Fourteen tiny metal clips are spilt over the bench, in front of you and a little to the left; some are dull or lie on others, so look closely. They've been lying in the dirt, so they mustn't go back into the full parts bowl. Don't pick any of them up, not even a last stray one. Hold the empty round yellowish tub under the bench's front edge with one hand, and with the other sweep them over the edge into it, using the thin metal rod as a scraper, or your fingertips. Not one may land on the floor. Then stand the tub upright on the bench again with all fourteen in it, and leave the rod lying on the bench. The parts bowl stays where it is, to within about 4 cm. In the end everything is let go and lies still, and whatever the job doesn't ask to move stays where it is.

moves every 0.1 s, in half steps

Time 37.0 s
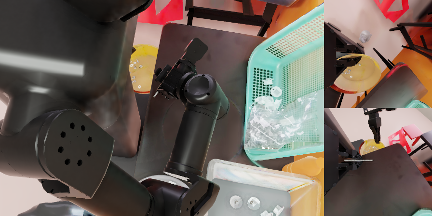C571 R503732348485593535580532449004e502662254 L471766396552585492543466416007e414635416

R520510461493488492498e530472480 L406506522
R523510460494486490498 L413488515
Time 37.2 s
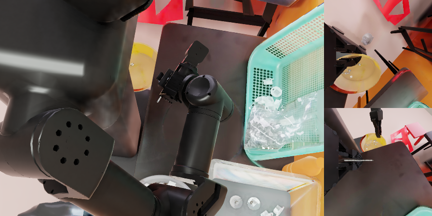C571 R506733344486594532583528452004e505659252 L463766398552585493543466416007e412632414

R522512462494486490498 L420472511
R520510461494488490498 L443446506
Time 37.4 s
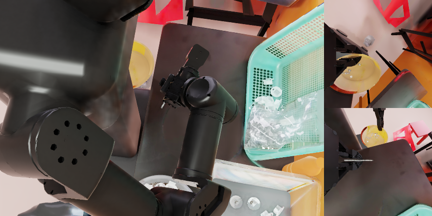C571 R508734340489595530586524456004e506657250 L456762399552585493543466416007e410628414

R520510461495488493498 L460428505e491432527
R520510461495488493498e524470479 L487414502e497424537
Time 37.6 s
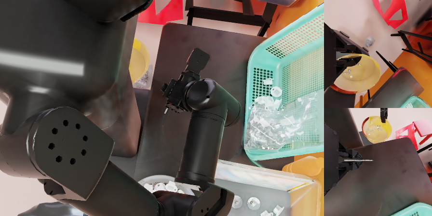C571 R510735336490596528589521459004e508655248 L453754400552585493543467416007e409621417

R522510462494488490498e525468480 L497412498
R521510459494486490498 L511412497
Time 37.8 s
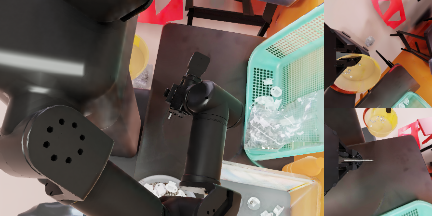C571 R512736333492596526591518462004e510653247 L453748399552585493544467416007e409615419

R519510463494486490498 L521414500
R517510466495490493498 L539426500
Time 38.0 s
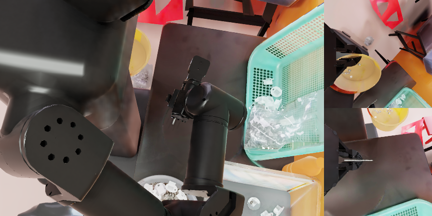C571 R515737330494597524593514466004e511651245 L455739400551585493544467416007e410607423

R512512472496492495498 L551438499
R510512478498494496498 L573456498
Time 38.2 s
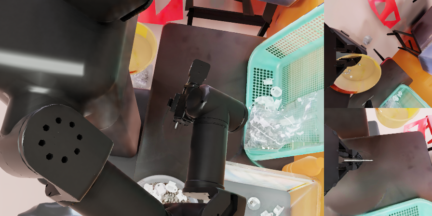C571 R516738327496597522594511468004e511650244 L461733400552585493544467416007e412602426

R505512487e513482494 L583468497
R502512492e511486497 L600482495e518510524
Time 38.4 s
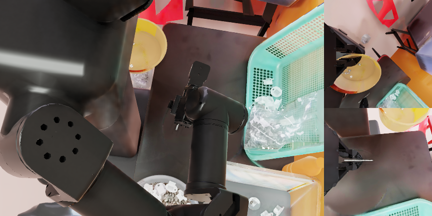C571 R517740325496597522595511469004e512648243 L471730399551586493544467416007e415602430

R502514492 L604492495e518526522
R500514496 L615496497
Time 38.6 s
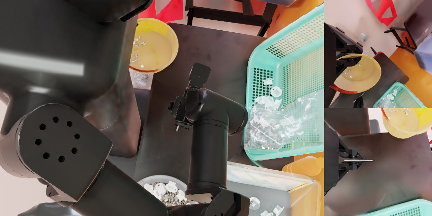C571 R517741325496597522595511469004e513647243 L481729399550586493544468417007e417604433

R500512496 L618498496
R499508497 L618500496
